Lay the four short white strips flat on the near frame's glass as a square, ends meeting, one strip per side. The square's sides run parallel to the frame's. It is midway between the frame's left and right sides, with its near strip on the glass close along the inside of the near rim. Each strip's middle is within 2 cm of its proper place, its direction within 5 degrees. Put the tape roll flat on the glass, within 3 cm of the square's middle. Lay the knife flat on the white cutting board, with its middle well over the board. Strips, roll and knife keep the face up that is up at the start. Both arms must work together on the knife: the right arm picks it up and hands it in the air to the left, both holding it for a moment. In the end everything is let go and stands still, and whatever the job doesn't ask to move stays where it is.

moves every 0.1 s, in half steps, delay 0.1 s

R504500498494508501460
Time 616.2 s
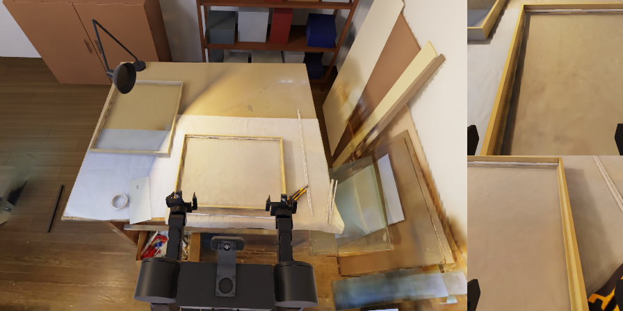C558 R557809386504537593600499497099e562805265 L439807390503536593600501497099e425805270

R509504495489516501460
R507494498487522503471
R504486501487528507491
R506480502487532507500
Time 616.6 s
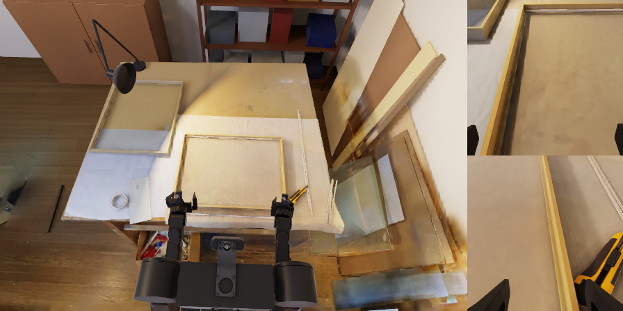C558 R561811384516547587599497484055e558806267 L439807390503536593600501497099e425805270

R509484502487532507500
R510486500487532510500e471502543
R514490498486534512500e484500546
R506490502487526507500
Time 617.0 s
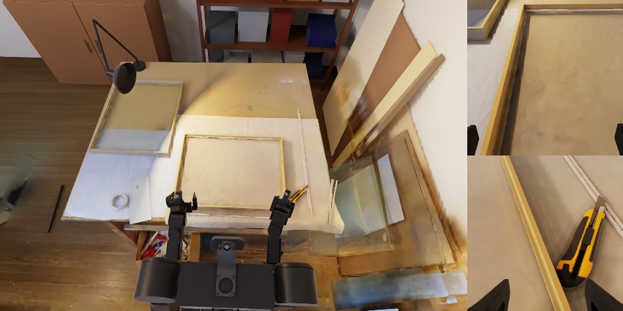C558 R564810382533559574591499459055e549807274 L439807390503536593600501497099e425805270

R506494505485526509500
R497504503490518510500
R500506503491520511500e505496535
R513508493486526512500e514494540
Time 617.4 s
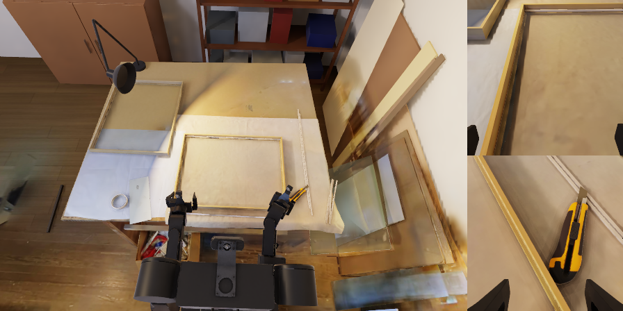C558 R566808382541566562583501444055e545807282 L439807390503536593600501497099e425805270

R505500507489512504500
R501496508496506502500
R500506500
R498508499
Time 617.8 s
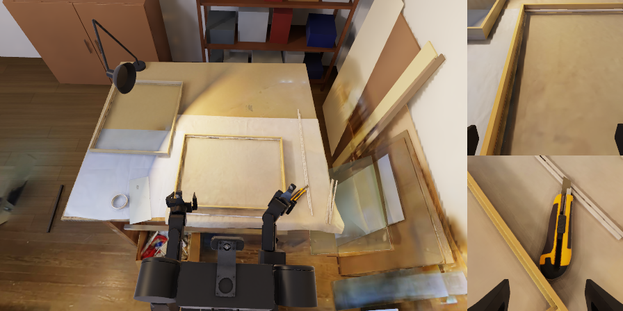C558 R567807382545571555577500437055e547806287 L439807390503536593600501497099e425805270

R498506499
R498506499
R498504499
hold
hold
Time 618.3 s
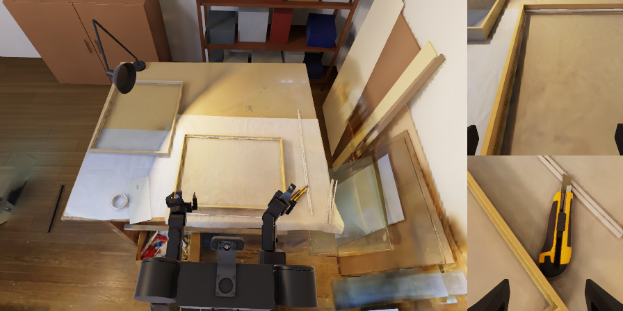C558 R567808382545571554577500437055e547806287 L439807390503536593600501497099e425805270

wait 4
R509510508499500502495
R517520514497500503495
R531532525496502505500
R543538532495502503500e549492532
R554542535490504502500e559488535
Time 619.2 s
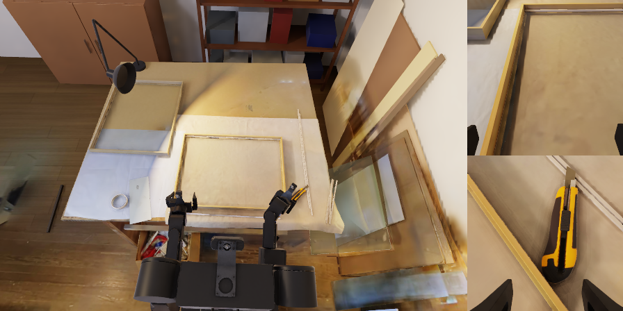C558 R569813385541575552577503436051e548806289 L439807390503536593600501497099e425805270

R559540535490502500500
R542542534493502505500
R538542526492502504500
R533534516493502502500
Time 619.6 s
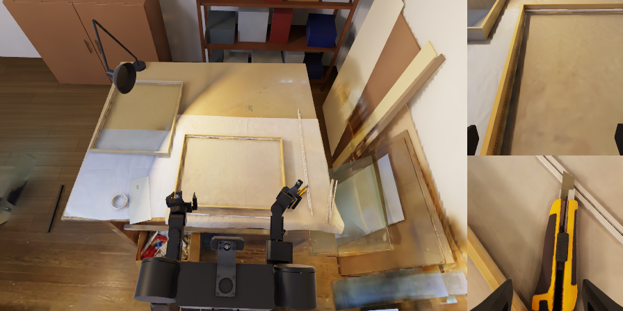C558 R577821392540578548575501434051e555804296 L439807390503536593600501497099e425805270

R530526511
R522524508
R515524504e522496505
R514520501e522496502
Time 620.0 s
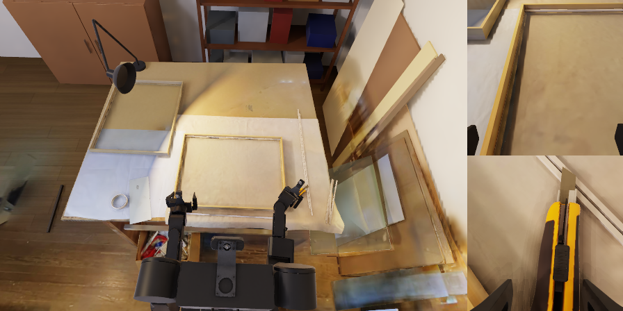C558 R580827394540579546575501433051e556803298 L439807390503536593600501497099e425805270

R514516501
R504518501
R501520498
R500526497
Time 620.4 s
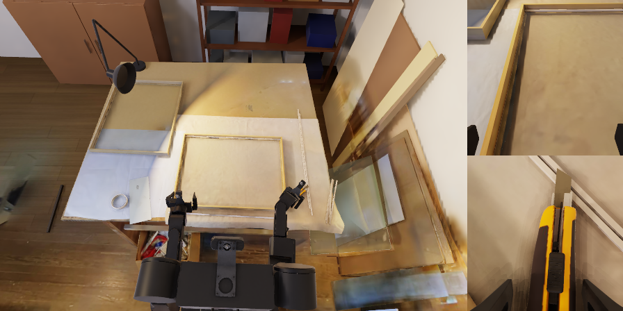C558 R583829395541578547574501433050e558803298 L439807390503536593600501497099e425805270

R499530494495498503500
R501530493493498502500
R499528492493498502500
R499526492493498502500
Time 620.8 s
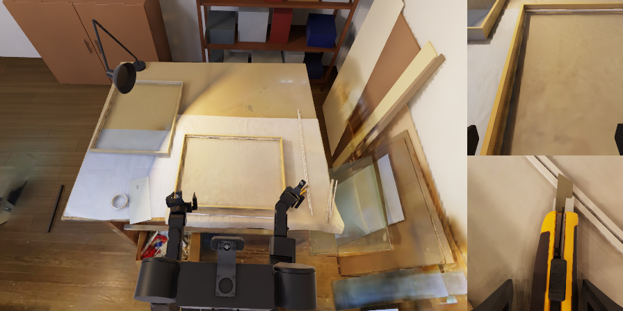C558 R583829396541577548574502433050e558803298 L439807390503536593600501497099e425805270

R498522493493498502500
R498522493493498502500
R499524492494498501500
R499524492494500501500
R498524490493500502500
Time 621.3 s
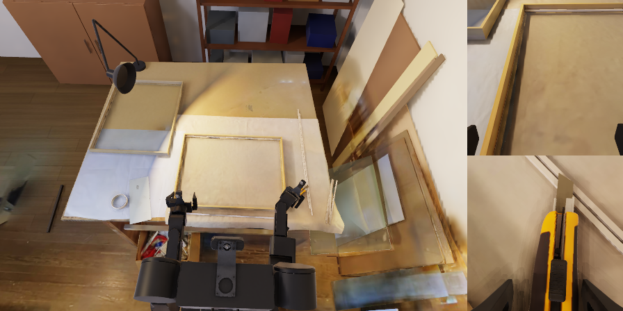C558 R583829396541577548574502433050e558803298 L439807390503536593600501497099e425805270

R496524492493498502500
R496522492494498501500
R496522492494498501500
R499520489494498501493
R503516487494498501493
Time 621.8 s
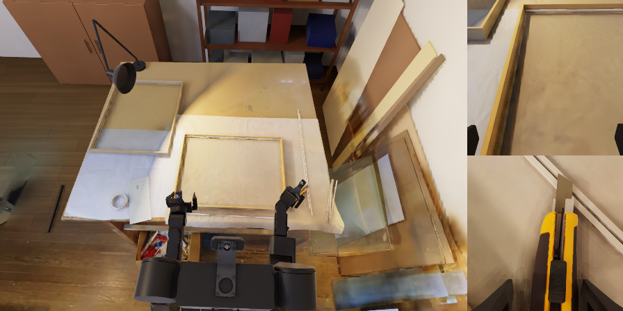C558 R583829396541578548574501433049e558803299 L439807390503536593600501497099e425805270

R503516487494500501460
R503514487494500501460
R502514488497498500466
R503514490497498500466
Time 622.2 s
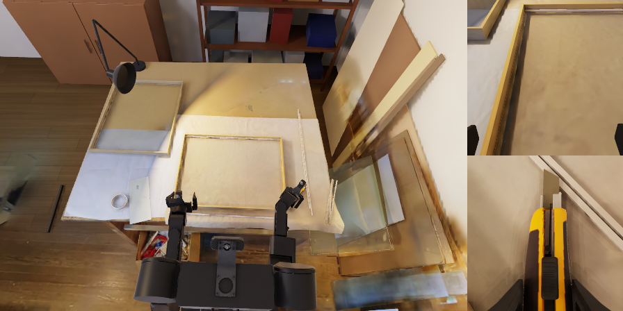C558 R583830396541578547574501433035e558803299 L439807390503536593600501497099e425805270

R502512488497500500466
R502514488
R500514490
R502514488
R503512490
R503512490
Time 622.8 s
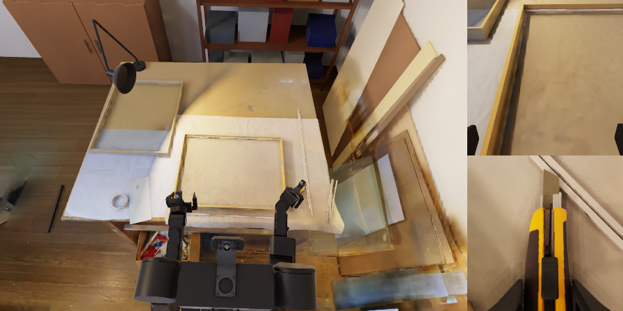C558 R583830396541578547575502433035e559803298 L439807390503536593600501497099e425805270

R502512488
R503512490
R503512490
R502490491
R502470491
R497440500
R492416509
R491408521508498496490
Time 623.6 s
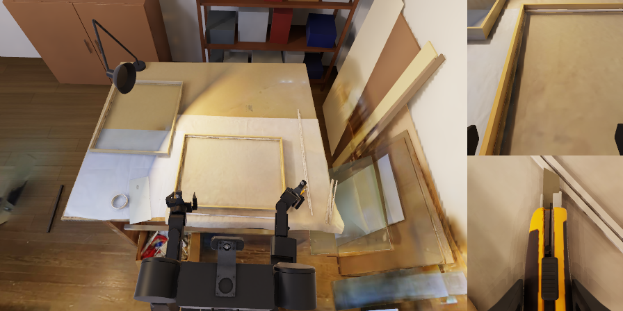C558 R582827392539582541574499433035e560803298 L439807390503536593600501497099e425805270

R476416527509484495490
R464420532509472492490
R460432524508466491490
R462446518506462489490
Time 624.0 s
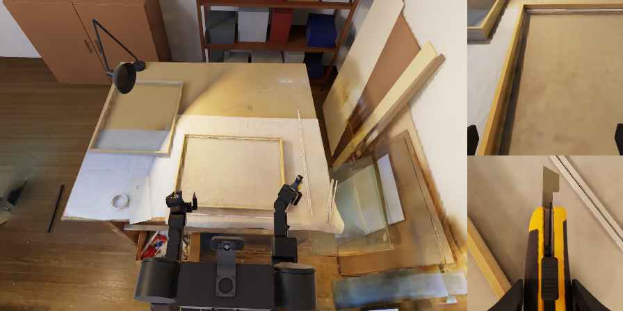C558 R576818394535582545582496443035e562802299 L439807390503536593600501497099e425805270

R455458515503462490490
R450468508503462490490
R445474507503460490490
R447472506503462490490
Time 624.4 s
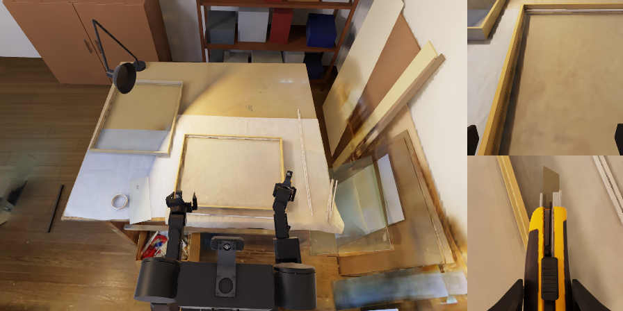C558 R566813396526581553594491468035e566801299 L439807390503536593600501497099e424805270

R448470507504462488490e514496501 L506498502500508503460
R446468510506460489490e515494504 L512496504498518506460
R443472508506462492490 L518492507497528510471
R448472507506462489490 L521486512499534514492
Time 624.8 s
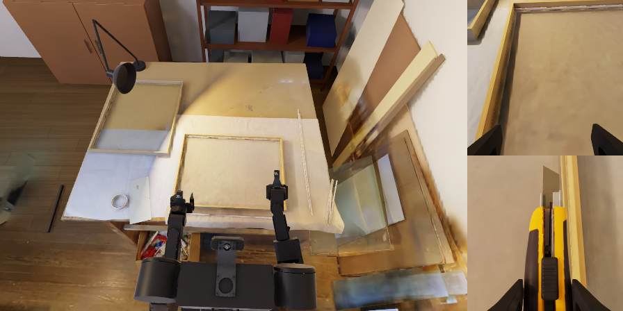C558 R554811397515580558599485496035e569800299 L441808390510538592599502489059e421804271

R447472509506462489490 L526482516502538514500
R447468511509462489490 L525486517502538514500
R445464515510460490490 L522494515500536516500
R445458517512460492490 L522496515500536516500
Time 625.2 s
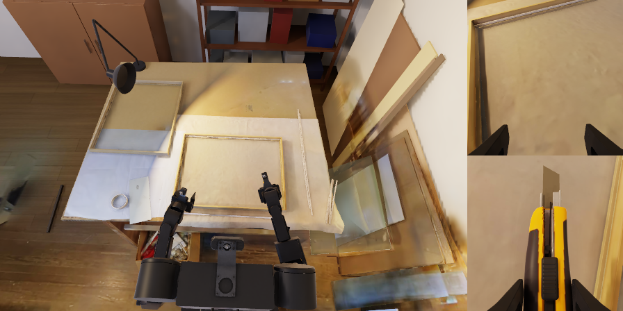C558 R543812396503580559595479523035e573799300 L447804391531539587592511463054e409800277

R448454520512462492490 L524494514502538514500
R447458519512462492490 L520494516502536514500
R444460519512462492490 L517496517503536515500
R445464517512462492490 L522496515504536514500
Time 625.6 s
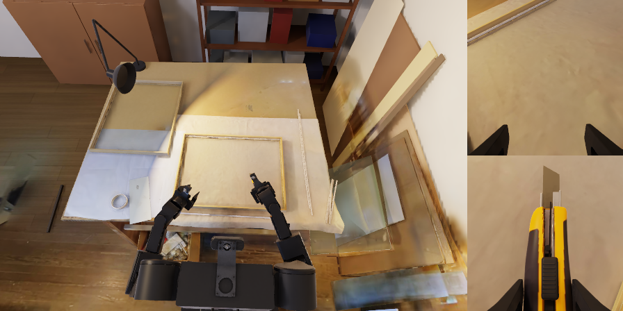C558 R531809397490578561584473548035e577796304 L453802393550541577577521439054e398794286

R447466519513462493490 L519498515503536513500
R451472517512462492490 L519496515503536513500
R452474515510462490490 L516496518506534512500
R451474517512464492490 L517496517507534513500
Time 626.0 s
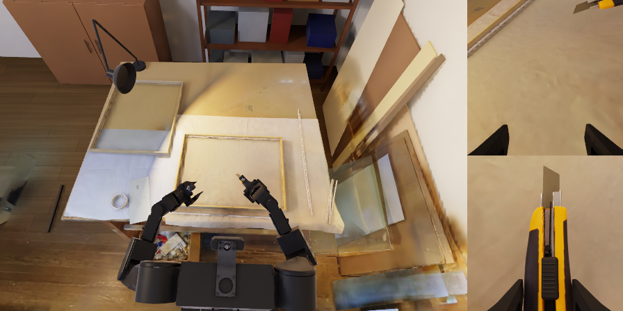C558 R519806398476576561565467568035e579792311 L459800395566542562555529422054e392788298

R448472517512464494490 L517500517507534513500
R449474515512462494490 L517498517508534512500
R451474517512462494490 L513498518508534512500
R452476518512464494490 L516498515508534512500
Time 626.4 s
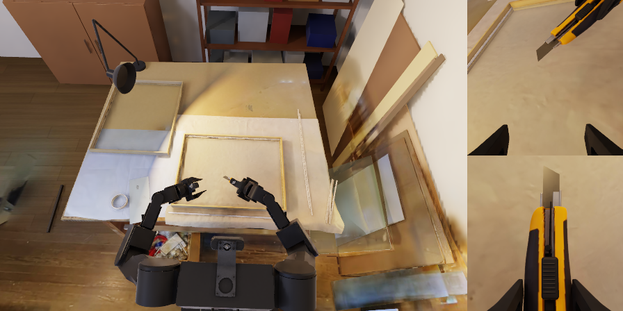C558 R507804398461573556543460581035e579787318 L465798396578542546530538413054e389781310

R455476518512466494490 L512498517507530511500
R463478517509472495490 L510498516507524508500
R471478517511478496490 L504502514505518507500
R482482516510488498490 L499506507501510506500
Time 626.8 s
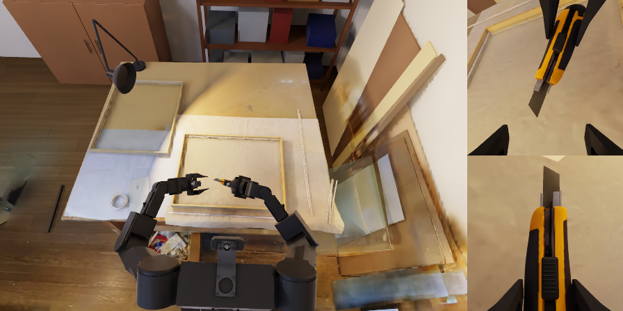C558 R498803399450571549523456587035e579782326 L469796398585543531509545411054e389774320

R483482512507490498490 L498506509501508506500
R478482511507488498490 L499504507502512504500
R477476515508488499490 L501500508505510504500
R476474514508488499490 L498500509503508505500
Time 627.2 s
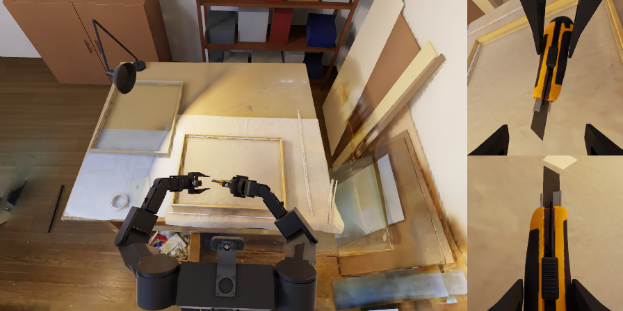C558 R496803399448571547515454587035e579780328 L471796398587544524501547412054e390771325

R478476511508490499490 L499504504502508504500
R476478511507490501490 L498502509502508504500
R477478510507488501490 L497502507502508504500
R483478512508492499490 L494502508
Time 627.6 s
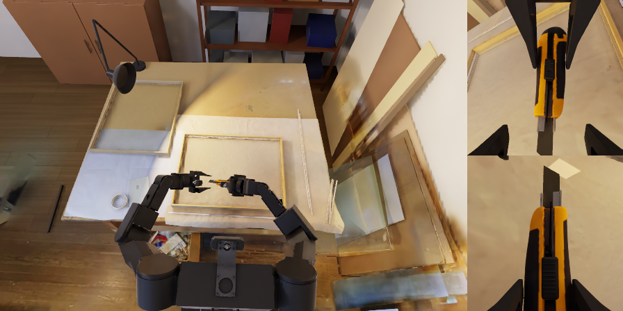C558 R492803399444570544509453588035e578778331 L473795399588544519494549413054e390769328

R490478512507498498490 L492504507
R491480511 L492506504
R490478510 L492506504
R490478510 L492504504
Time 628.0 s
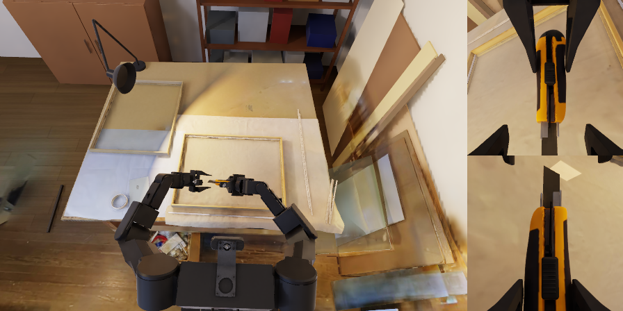C558 R492803400444570544508452587035e578778332 L473795399588544518493550414054e390768329

R490478510506498502490 L492502504
R492482507 L495500503
R497492503
R499496502
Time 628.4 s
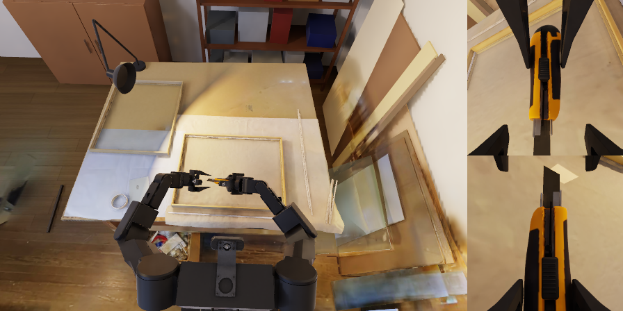C558 R491801401443569544507451587035e577777333 L472795399587545519493550413054e390767329

R499496502
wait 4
L515508504
L528514507
L535514508
L534506502
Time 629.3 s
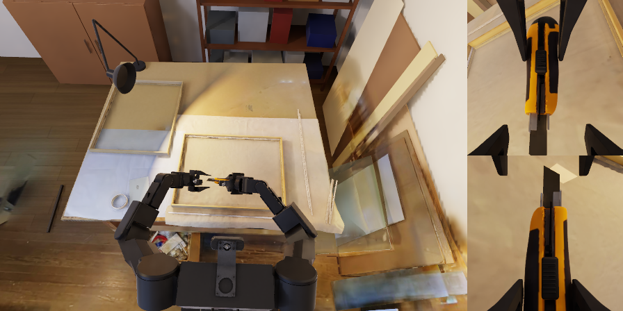C558 R491800401444569545507450586035e577777333 L472798400586547519493549413054e391768330

L530504501
L522504505
L527506504
L532504502
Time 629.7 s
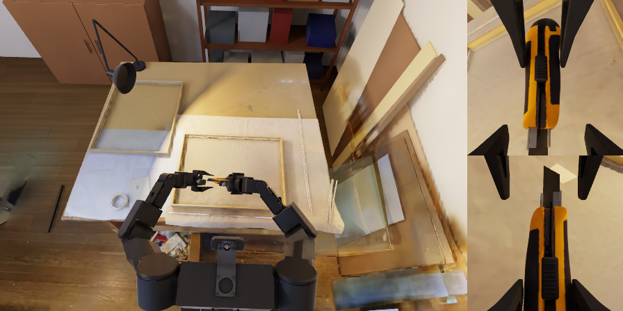C558 R491800401444569545507450586035e577777333 L476799401587546519492549413054e393769331

L529504503
L526504503
L524502502
L520500501
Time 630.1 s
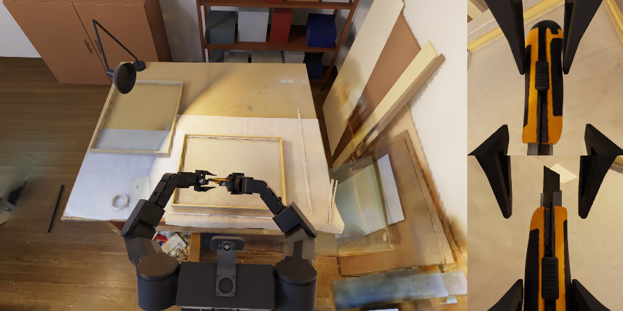C558 R491800401444569545507450586035e577777333 L478800402587546519492549413054e396769332

L516498500
L513498500503500497460
L514496498503500497460
L512498494500502497460
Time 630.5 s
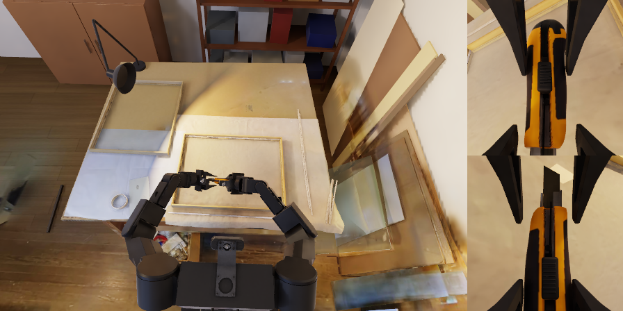C558 R491800401444569545507450586035e577777333 L479801403586546520493550414035e396770333

L513498493500502497472
L514498496500502497472
L512496494500502497472
L513496497
L513498497
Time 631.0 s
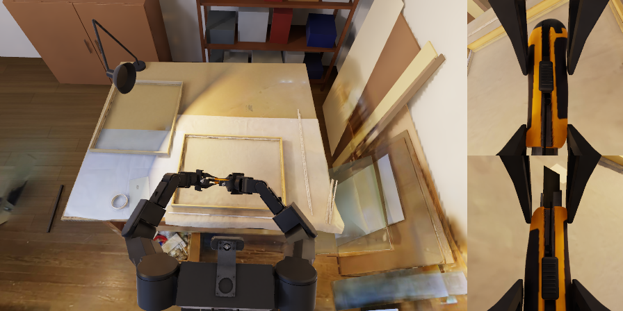C558 R491800401444569545507450586035e577777333 L479801403586546520493550414028e396770333

L508498499
L510496498
L510496498
L508496499
L508496499
L510496498
R500498500500500500531 L510498498
R498498499500500500531 L508496499
R498500499500500500527 L507496498
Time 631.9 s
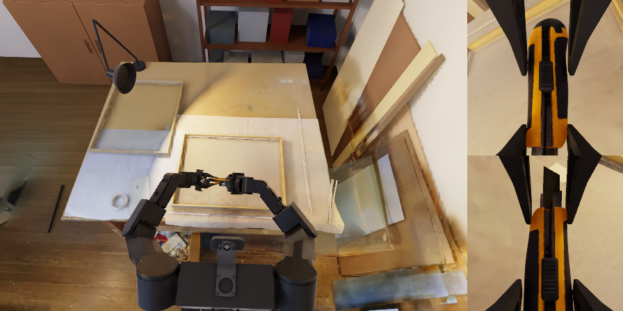C558 R491800401444569545507450586047e577777333 L480800403587546519493550414028e397770333

R501504498498500499508 L490500502
R503506500 L485502503
R503506500 L487502503
R503504500 L487502503
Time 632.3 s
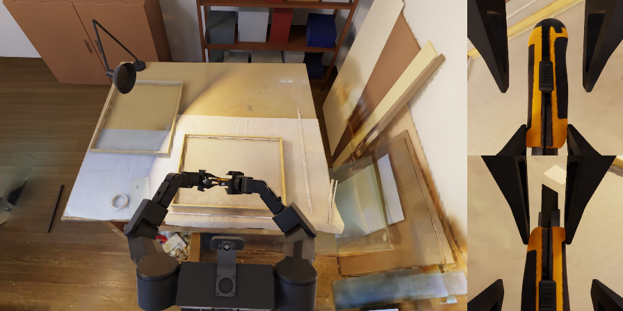C558 R491799401443569545507449586064e577777333 L482800402588545519493550414028e398771333

R511492493 L490502502
R520482485 L494500501
R536466478 L483498502
R557458474 L468498502
